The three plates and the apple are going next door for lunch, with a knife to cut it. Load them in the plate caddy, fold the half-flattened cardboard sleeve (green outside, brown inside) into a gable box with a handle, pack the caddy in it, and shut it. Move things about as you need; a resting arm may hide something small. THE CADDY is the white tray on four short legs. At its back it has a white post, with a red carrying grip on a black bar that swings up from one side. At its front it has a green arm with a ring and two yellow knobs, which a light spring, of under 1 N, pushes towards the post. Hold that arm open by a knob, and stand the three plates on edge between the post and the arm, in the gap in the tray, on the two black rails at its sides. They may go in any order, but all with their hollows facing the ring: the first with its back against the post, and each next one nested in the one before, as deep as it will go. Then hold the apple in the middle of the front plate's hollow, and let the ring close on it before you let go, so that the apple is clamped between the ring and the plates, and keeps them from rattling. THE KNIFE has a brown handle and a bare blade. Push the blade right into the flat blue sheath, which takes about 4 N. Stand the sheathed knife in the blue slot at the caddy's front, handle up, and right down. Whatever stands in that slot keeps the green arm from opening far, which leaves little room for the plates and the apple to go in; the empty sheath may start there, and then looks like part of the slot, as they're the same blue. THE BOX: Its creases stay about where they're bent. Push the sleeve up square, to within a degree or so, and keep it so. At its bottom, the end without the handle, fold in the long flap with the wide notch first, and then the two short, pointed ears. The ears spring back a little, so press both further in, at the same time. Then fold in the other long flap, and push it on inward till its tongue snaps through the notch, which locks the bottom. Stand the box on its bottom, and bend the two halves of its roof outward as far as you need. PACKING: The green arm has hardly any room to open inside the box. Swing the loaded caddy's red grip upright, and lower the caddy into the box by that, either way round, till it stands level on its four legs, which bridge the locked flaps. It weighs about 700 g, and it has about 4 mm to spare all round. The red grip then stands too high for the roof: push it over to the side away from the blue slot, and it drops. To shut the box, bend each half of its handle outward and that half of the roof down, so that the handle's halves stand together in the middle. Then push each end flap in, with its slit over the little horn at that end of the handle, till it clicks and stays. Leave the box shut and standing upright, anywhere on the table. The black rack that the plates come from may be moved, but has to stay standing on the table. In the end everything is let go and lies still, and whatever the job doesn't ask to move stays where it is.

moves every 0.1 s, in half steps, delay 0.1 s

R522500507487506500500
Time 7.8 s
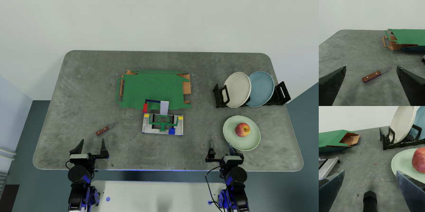C564 R578716308496529596599516500088 L427710310501524597600500499088

R546500514472514499500
R555486519472516499500
R552478522474514498500
R552484522471514497500
R556488521470514498500
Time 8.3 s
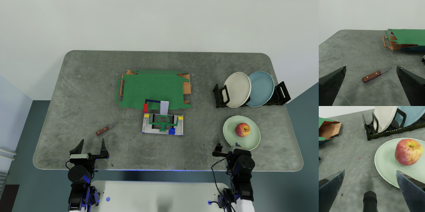C564 R590717312509553584597513481088 L427710310501524597600500499088

R557492518468514499500
R554492517467514497500
R549492517469514496500
R547494512471514497500
R539494509478512498500
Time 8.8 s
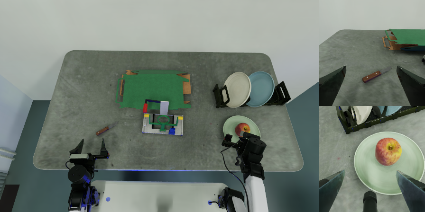C564 R602717315517572567595507468088 L427710310501524597600500499088

R523494506487506498500
R519494506490504498500
R520492508490504498500
R522492507490506498500
R519492506490506498500
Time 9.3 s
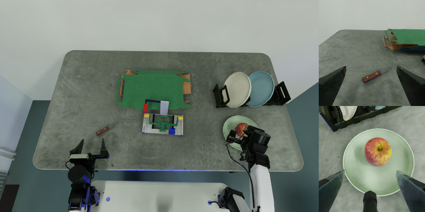C564 R607717316521579558593503463088 L427710310501524597600500499088

R517492507490504498500
R517492507490504498500
R519494506492504497500
R513494502495504498500
R506492503
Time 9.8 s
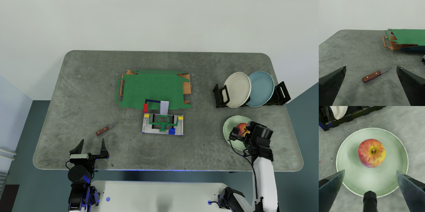C564 R611717317523583550591499459088 L427710310501524597600500499088

R502492504
R502492504
R502492504
R502492504
R502492504
R502492504
R502496504
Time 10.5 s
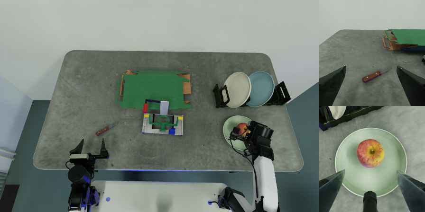C564 R611716317524583550591499459088 L427710310501524597600500499088

hold
hold
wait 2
R508518516
R516540530
R519548537
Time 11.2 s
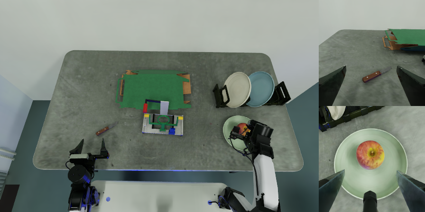C564 R612720320524584549591498459088 L427710310501524597600500499088

R517542532
R512532528
R506520515
R506518511
R506520511
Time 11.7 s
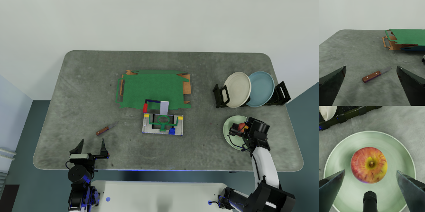C564 R615727326524583550591498458088 L427710310501524597600500499088

R506522511
R505518509
R504516507
R504516507
R504516507
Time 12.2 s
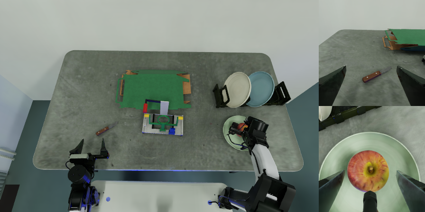C564 R616730328525583550591498458088 L427710310501524597600500499088

R503514505
R501508502500498500464
R500506500500498500464
R499506498500498500478
R499506498500498500486
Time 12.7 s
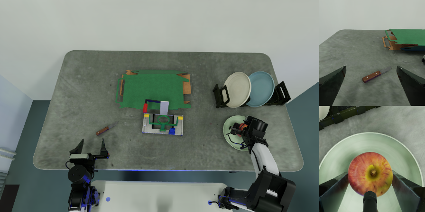C564 R617731329525583550591498458067 L427710310501524597600500499088

R499506498500498500486
R499504498498498501486
R498506496
R498506496
R498506496
R498506496
R498506496
R498506496
R500506496
R501504497
R499504498
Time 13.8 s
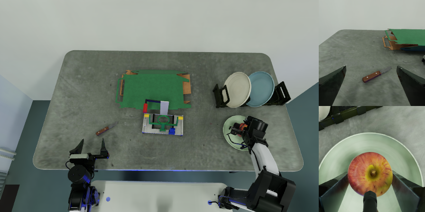C564 R617731329524583551591499459067 L427710310501524597600500499088

R498504496
R498504496
R498504496
R498504496
R498474496
R498444496
R498438501
R485440501504496498490
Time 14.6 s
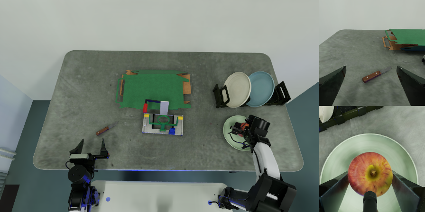C564 R617726329523584549591498459067 L427710310501524597600500499088

R469444496502490499490
R445456495502480499490
R431476493502474499490
R435490491502476499490
R435496491502476499490
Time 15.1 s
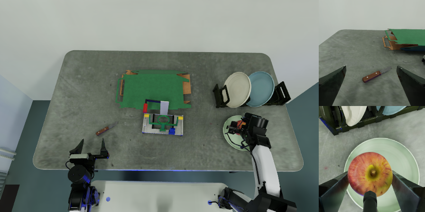C564 R604718327516584552596498473067 L427710310501524597600500499088

R428496492502476499490
R427498493503474501490
R428498492503476501490
R426496491504474500490
R427496490504474500490
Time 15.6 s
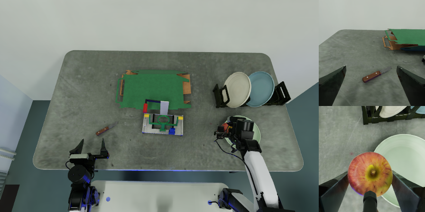C564 R589718325506584554600498492067 L427710310501524597600500499088

R430498491503476501490
R427500490503474501490
R435500493503478501490
R448516495504484500490
R456534498504486500490
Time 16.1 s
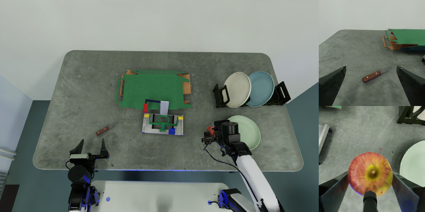C564 R570721322493584554599498515067 L427710310501524597600500499088

R476550501504494500490
R491554509
R499536512507502501490 L514476511
R498514513508502503490 L528452524
R498504513508502503490 L530428532504500500500
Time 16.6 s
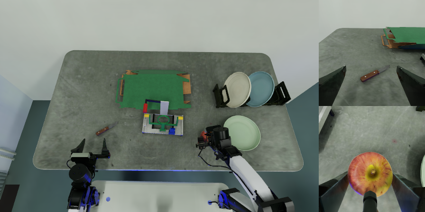C564 R568732322492584553598498519067 L430708312504527596600501496088

R499502507 L516446521506498499500
R500502504 L524462519506510503460
L538470525502522508460
R501502502501502502519 L544472529504530512470
R501502502500502500519 L542478523506532511489
